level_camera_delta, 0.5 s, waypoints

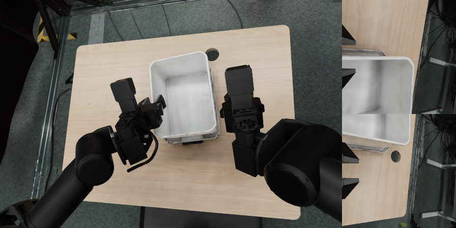R 2 622 178, -7 74 66, 100 1 9, 23. L -240 685 196, 0 76 64, 99 -8 9, 35. Camera 811, -26 94 21, 96 26 0

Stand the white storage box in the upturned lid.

R500500500500500500501 L500431475500500500539
